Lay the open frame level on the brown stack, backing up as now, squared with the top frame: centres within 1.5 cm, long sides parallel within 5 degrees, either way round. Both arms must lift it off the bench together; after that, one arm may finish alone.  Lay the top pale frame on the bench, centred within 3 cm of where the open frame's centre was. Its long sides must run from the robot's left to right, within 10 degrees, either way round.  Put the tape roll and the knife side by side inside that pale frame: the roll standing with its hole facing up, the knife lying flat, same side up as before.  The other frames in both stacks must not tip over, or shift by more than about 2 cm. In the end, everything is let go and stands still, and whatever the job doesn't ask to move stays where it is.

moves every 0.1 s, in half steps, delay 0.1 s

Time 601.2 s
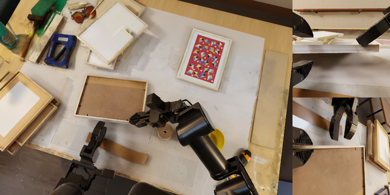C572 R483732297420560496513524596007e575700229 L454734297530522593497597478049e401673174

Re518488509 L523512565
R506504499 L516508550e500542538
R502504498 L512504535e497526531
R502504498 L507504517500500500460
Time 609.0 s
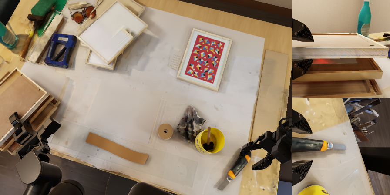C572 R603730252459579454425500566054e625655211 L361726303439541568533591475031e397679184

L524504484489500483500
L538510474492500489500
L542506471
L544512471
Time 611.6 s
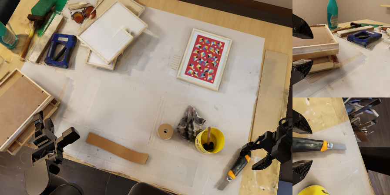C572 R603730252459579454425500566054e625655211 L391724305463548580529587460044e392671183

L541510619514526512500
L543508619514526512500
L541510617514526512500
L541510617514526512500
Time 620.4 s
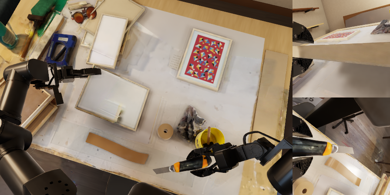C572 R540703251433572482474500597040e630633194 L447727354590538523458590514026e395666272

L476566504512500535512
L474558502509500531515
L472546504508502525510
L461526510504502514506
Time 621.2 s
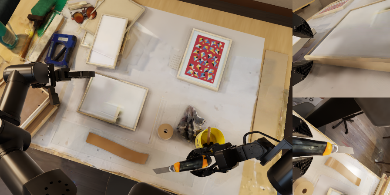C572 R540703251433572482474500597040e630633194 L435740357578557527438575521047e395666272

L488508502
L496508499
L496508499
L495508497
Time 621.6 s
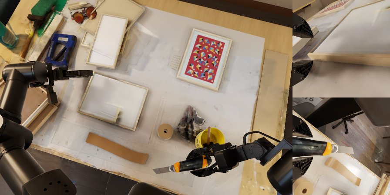C572 R540703251433572482474500597040e630633194 L433740358578557527438575521047e396666274

L495508497
L495506497
L496504499
L498502498
hold
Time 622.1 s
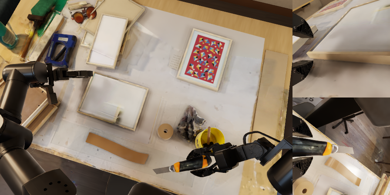C572 R540703251433572482474500597040e630633194 L432741358577558527437575521047e396666274

hold
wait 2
R491504509500504498490 L496486503
R481506519500506498490 L494474503
R459514537500512498490 L485444506494492499500
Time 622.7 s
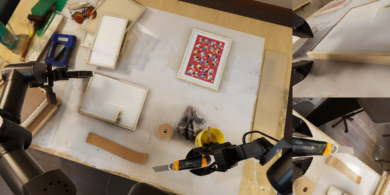C572 R539703252432572483476500597040e629633195 L432740358577558527437575521047e395665273

R442522556500518498490 L479424507485484496500
R428528568499520496490 L475426510479478493500
R421532575499522496490 L477440508472474492500
R417534578501522496490e461512611 L479448507472474492500
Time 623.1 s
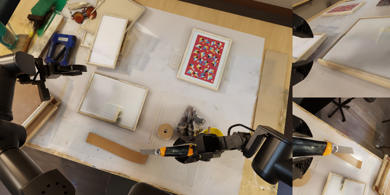C572 R528707263431572493490500599040e627629210 L428729358575560528437577506047e393660274

R416534580499524496490e454526607 L479448509474474490500
R409530579500524498490 L485460508481480493500
R412530581500524498490 L491472509489488496500
R411534579499522496490 L499484506495494497500
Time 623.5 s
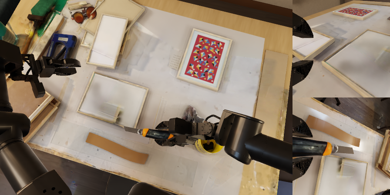C572 R509714282434574507511500599040e615632234 L423720358573562529442578479047e398655280

R409536577501518496490 L502494502
R404538572499514496490e415556578
R403542568499512496490e408564569
R397544563498508498490
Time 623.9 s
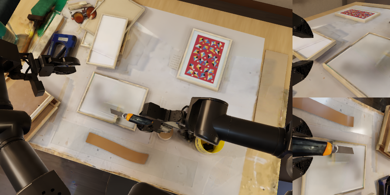C572 R491722298438577516525500597040e598639252 L423719359573562529443579477047e399653281

R398548557
R404548556499500496490
R409548551
R441548534e425554512 Le498488500
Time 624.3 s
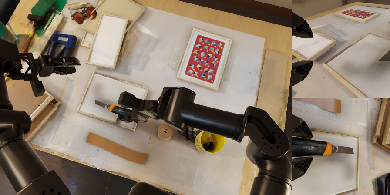C572 R471731309440578516526500596040e578648262 L423719359573562529443579477047e399653281

R470550517500500498490e459556498 Le498488500
R489538506 L491510495
R490526500 L496502501
R498514502500500500517 L501496504
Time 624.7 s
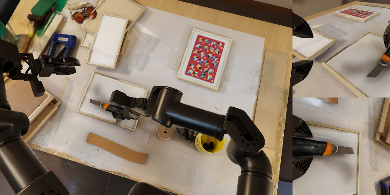C572 R465740313440579516526500596040e569656263 L423720358573562528442578477047e398652281

R498508498500500498517 L501494504
R498500500502500500516 L496498503
R498500500500500500507e500508498
hold
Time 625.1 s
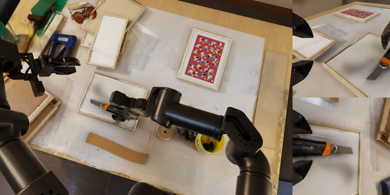C572 R465741313441579516527500596055e569657263 L423719359573562529442579477047e398652281

hold
hold
hold
hold
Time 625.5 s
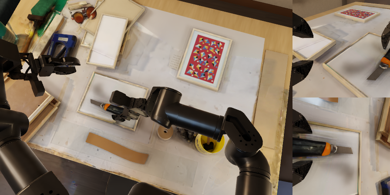C572 R465741313441579516527500596056e569658263 L423719359573562529443579477047e398652281

hold
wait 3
R504484499
R508470497
R523436494502504500507
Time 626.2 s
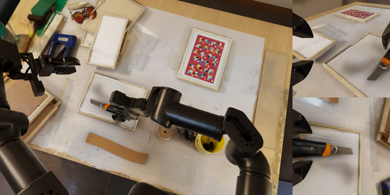C572 R465740312441579516527501596056e570657262 L423719359573562529443579477047e398652281

R539414490502506500507
R575432474502522502513e594506467
R605466459505538503510e616546441
R616496439499542504514
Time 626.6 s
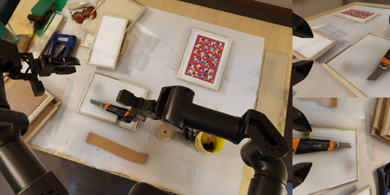C572 R477727309444579525539498592065e583655258 L423719359573562529443579477047e398652281

R613502435499542504510
R618506439501542504514
R618506437501542504510e591546386
R608506442499540504512e577538386
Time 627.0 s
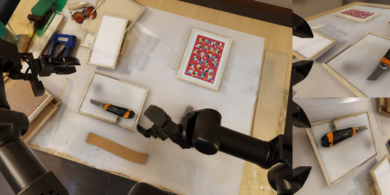C572 R502728298453577543566498575080e604663241 L423719359573562529443579477047e398652281

R599506446499538504508
R571504460500526502507
R542504471498516502500
R518500487500506502500
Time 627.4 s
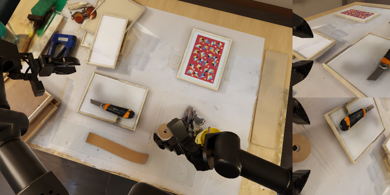C572 R519729290463577552581500559091e616667223 L423719359573562529443579477047e398652281

R507500495
hold
hold
hold
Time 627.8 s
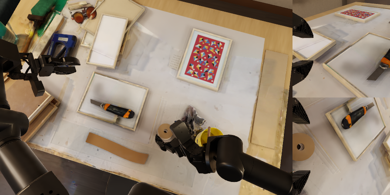C572 R521729289463576553582500557092e617667220 L423719359573562529443579477047e398652281

R500514498
R502528498
R501554494
R501570496
R501564492
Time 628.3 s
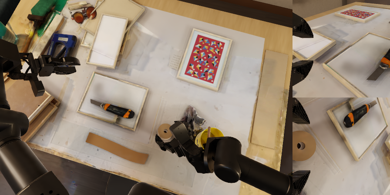C572 R521735289463575554582499557092e617670219 L423719359573562529443579477047e398652281

R499548492
R499524496498502498460
R497510496498500498460
R497502496498500500460
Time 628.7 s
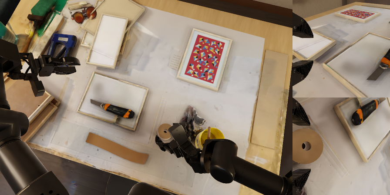C572 R521743289464576553582499557078e616673218 L423719359573562529443579477047e398652281

R500502498498500500460
R500502498500500500460
R500502500500500500460
hold
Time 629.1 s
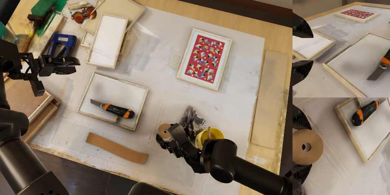C572 R521743289464577553582500557068e616673218 L423719359573562529443579477047e398652281

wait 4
R500488498
R500474498
R493436509
R487404522
R451422560506496501490
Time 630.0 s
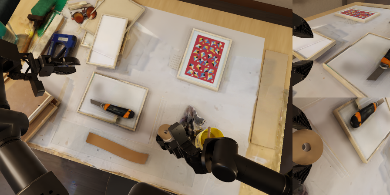C572 R520736288464578551583501556068e615671221 L423719359573562529443579477047e398652281

R420456586506494501490
R408482596502494500490e412526597
R408490598e407522588
R406492598502496502490
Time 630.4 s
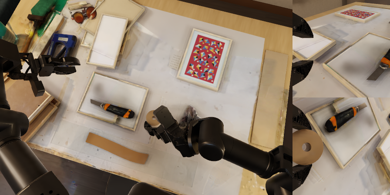C572 R505729303462577551580500560068e603672237 L423719359573562529443579477047e398652281

R410494595
R412496595502496500490
R410498593502494500490
R422508583e400486546
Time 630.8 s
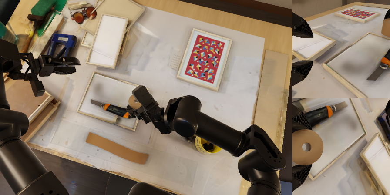C572 R486729322459577550578501563068e583671252 L423719359573562529443579477047e398652281

R433518573502498500490e408490533
R460532541
R487538518
R501540504
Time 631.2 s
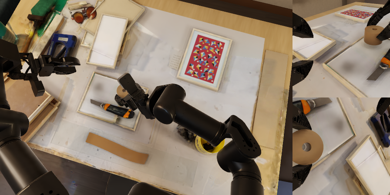C572 R475734333459576550577500564068e568670258 L423719359573562529443579477047e398652281

R498532498
R496514499500500500521
R498504500500500500521
R498500500500500500519
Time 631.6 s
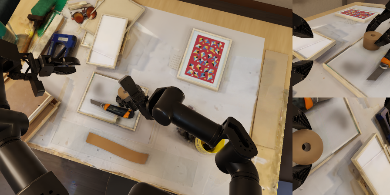C572 R475740334459577549577500564074e567672257 L423719359573562529443579477047e398652281

R500500500500500500509
hold
hold
hold
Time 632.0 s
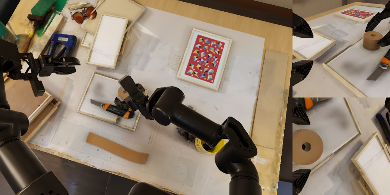C572 R475740334459577549577500564088e567672258 L423719359573562529443579477047e398652281

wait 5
R502488498
R505476495
R515446490
R522424486
R543412477507500505500
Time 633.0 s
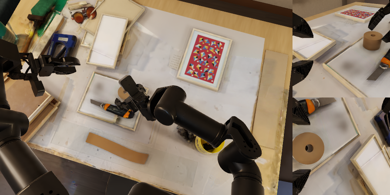C572 R476735331459577549577500564088e569671258 L423719359573562529443579477047e398652281

R561414466509500507500
R573434462509500507500
R567448461511498508500
R550470472507500507500
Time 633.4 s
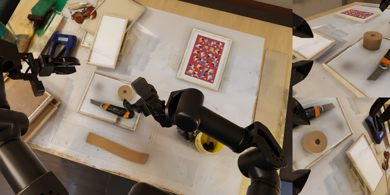C572 R488718324456572554577499564088e586668253 L423719359573562529443579477047e398652281

R530482483
R511490490
R506496497
hold
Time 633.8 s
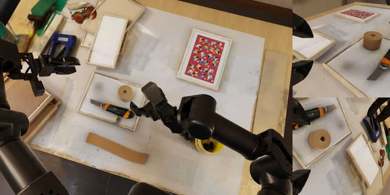C572 R494714321454570555577500564088e593668248 L423719359573562529443579477047e398652281

hold
hold
hold
hold
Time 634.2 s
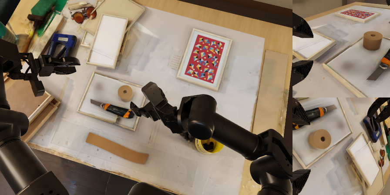C572 R494714321454570555577500564088e594668248 L423719359573562529443579477047e398652281

hold
hold
hold
hold
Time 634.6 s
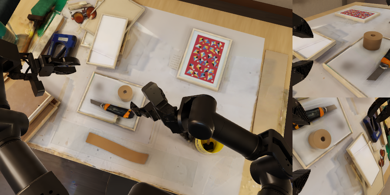C572 R494714321454570555577500564088e594668248 L423719359573562529443579477047e398652281

hold
hold
hold
hold
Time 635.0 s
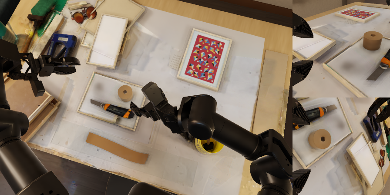C572 R494714321454570555577500564088e594668248 L423719359573562529443579477047e398652281

done
